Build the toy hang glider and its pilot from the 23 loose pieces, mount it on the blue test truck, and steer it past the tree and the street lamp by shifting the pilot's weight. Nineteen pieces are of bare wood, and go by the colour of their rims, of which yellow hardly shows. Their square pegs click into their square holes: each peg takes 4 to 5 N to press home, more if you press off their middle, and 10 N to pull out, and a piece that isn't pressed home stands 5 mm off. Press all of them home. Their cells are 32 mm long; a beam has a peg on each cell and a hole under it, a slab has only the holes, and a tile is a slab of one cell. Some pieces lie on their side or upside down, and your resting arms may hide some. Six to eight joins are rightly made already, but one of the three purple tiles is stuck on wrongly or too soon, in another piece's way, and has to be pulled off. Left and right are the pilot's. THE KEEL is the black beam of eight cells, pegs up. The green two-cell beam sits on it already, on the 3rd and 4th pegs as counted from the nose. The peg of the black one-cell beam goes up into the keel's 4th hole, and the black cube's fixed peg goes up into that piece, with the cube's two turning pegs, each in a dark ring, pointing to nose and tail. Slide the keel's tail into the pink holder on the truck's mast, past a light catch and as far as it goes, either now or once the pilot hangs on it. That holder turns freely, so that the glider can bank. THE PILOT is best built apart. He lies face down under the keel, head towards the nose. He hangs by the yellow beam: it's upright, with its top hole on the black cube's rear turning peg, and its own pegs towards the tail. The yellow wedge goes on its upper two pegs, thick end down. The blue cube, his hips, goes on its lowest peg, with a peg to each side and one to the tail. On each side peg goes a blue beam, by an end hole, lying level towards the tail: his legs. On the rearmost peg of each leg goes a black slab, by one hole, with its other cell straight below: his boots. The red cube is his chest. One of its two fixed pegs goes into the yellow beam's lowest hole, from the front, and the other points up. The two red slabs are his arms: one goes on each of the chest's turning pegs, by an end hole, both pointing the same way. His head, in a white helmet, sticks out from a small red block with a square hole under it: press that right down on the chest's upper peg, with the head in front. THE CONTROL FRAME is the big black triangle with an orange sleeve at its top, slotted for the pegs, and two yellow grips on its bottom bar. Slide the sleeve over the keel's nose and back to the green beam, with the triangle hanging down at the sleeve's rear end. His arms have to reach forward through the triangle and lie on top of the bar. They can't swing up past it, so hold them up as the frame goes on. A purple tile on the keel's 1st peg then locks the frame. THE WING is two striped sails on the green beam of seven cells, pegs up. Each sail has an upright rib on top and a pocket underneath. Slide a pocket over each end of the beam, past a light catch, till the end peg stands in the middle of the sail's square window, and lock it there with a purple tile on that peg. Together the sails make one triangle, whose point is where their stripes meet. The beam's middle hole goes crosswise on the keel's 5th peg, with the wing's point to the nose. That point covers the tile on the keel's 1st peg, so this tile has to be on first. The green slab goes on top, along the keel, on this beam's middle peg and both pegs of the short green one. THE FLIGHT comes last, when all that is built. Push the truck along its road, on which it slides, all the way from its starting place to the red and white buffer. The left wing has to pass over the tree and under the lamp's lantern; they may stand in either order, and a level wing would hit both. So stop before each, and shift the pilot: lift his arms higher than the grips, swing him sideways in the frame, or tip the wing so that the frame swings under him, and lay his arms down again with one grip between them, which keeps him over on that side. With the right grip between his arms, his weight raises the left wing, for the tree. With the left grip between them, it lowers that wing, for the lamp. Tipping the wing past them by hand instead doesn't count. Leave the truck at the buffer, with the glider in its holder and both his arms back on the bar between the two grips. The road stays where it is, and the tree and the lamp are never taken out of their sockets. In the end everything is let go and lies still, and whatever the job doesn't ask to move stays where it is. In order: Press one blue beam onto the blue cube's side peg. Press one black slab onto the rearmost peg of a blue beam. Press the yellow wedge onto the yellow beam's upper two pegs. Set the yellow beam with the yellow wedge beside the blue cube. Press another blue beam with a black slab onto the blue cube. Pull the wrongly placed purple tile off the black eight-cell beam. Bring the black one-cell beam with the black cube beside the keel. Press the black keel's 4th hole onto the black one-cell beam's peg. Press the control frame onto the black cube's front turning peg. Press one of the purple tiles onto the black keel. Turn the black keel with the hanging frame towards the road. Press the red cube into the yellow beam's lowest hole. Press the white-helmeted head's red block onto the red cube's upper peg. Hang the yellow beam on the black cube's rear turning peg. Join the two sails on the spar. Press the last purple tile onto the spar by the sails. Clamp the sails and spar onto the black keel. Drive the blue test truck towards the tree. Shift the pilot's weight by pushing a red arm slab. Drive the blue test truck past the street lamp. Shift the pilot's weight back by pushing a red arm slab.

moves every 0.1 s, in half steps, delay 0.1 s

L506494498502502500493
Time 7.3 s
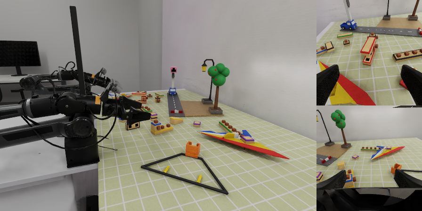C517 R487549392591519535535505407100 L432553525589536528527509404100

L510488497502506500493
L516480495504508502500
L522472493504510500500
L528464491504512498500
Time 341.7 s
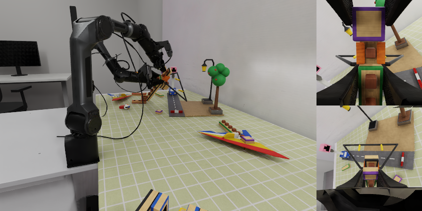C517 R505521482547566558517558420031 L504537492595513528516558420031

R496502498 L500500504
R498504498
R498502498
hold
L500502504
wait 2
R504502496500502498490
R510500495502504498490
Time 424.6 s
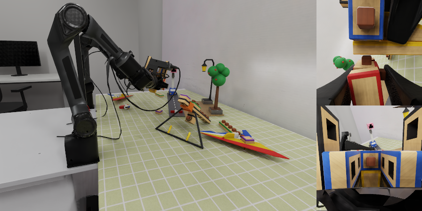C517 R494535456517519597595524479031 L500535467589513456468586461043

L500494498
L500494498
L500494498
L500494498
L500494498
L500496498
hold
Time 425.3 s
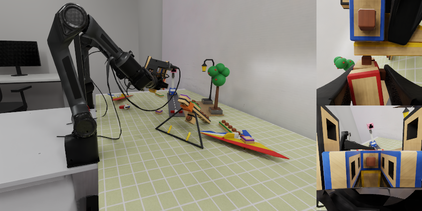C517 R494535456517519597595524479031 L500535467589512455468586461043

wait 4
L500502498500500502490
L500500496
L500498496
L500498494
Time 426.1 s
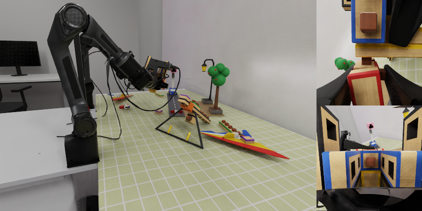C517 R494535456517519597595524479031 L500534466589511455469587461043

L500498494
L498498492
L498496492
L498496492
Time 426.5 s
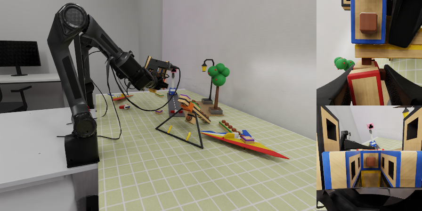C517 R494535456517519597595524478031 L500534466589512455468586460043

L498496492
L498496494
L498496496
hold
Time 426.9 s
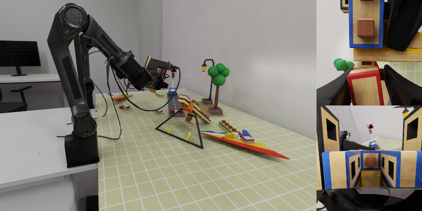C517 R494535456517519597595524478031 L500534465588512455468586461043

hold
R498510502498500500490 L495480482498502494490
R496518502494500502490 L488464461497508488490
R494526504492498504490 L481448447497514482490
R492534506490498505490 L474432431495520476490
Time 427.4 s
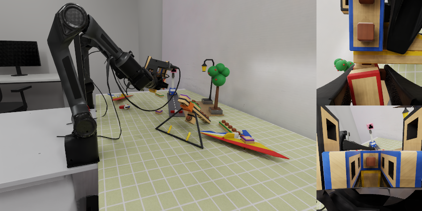C517 R494535456517519597595523478031 L500534464589511455469586461043

R492536506488498505490 L471428432495520474490
R490538505488496505490 L468420426491524474490
R490538505488496505490 L468422426491524474490
R490536505488496505490 L468422428491524474490
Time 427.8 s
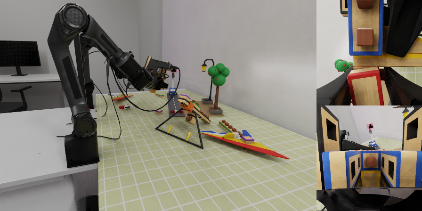C517 R494535456517519597595523478031 L500534464589511456470587461043

R490536505488496505490 L468422428491524474490
R490536505488496505490 L468422428491524474490
R494526504492498504490 L479444449493516482490
R496518502494500504490 L488462465495510488490
R498512502496500502490 L493474478496506494490
R498512502 L493474476496508492490
R498508502498500502490 L497484486496504496490
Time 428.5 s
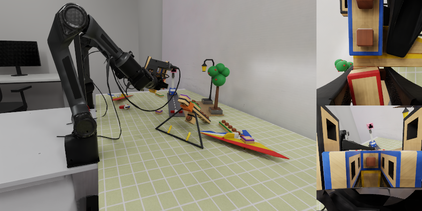C517 R494535455518519597595523478031 L500534464589511456470587461043

R500502500 L500494494496502500490
R500500500500500500490 L502500500498500502490
R502498500 L504506504498498504490
R502496498 L505510510498496506490
R502494498502502500490 L505512512500496506490
R500494500 L505512512500496506490
R500492500 L505516512500496508490
R502490498 L507522516499494510490
R502488498504502498490 L509526520499492512490
R502486498 L509526522499492512490
R500488498 L507526522499492512490
R500488500 L507526522499492512490
R500488500 L507526522499494512490
R500488498 L507526522499494512490
R500486498 L507526522499492512490
R500486500 L509526522499492510490
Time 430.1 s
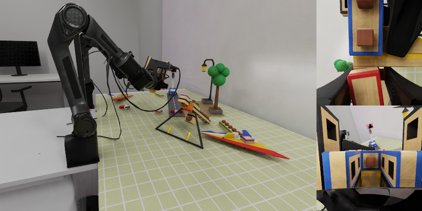C517 R494535455518519597595524478031 L500534463589512455469587461043

R500486500 L509524522499492510490
R502486500 L507524522499492510490
R502486500 L507524522499492510490
R500486500 L509524522499492510490
R500486500 L509524522499492510490
R502486500 L507524522499492510490
R502486500 L507524522499492510490
R500486500 L509524522499492510490
R500486500 L509524522499492510490
R500486500 L507524522499492510490
R502486500 L507524522499492510490
R502486500 L507524522499492510490
R500486500 L507526522499492510490
R500486500 L507524522499492510490
R500486500 L507524520499492510490
R502486500 L507524520499492510490
R500486500 L507524520499492510490
R500488500 L507524520499494510490
R500488500 L507524520499494510490
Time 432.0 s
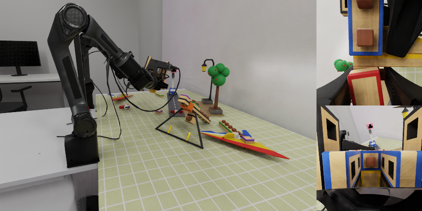C517 R494535455518519597595524478031 L500534464589512456469587461043

R500490500 L505518516500494508490
R500492500 L505514512500496506490
R500494500502500498490 L504510506500498504490
R500498500 L502506504500498502490
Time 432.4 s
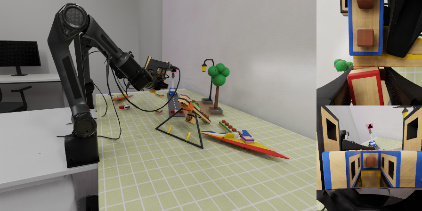C517 R494535455518519596595524478031 L500534464589512456469587461043

R500500500500500500490 L502502500500500500490
hold
L502502500500500500517
L502502500500500500517
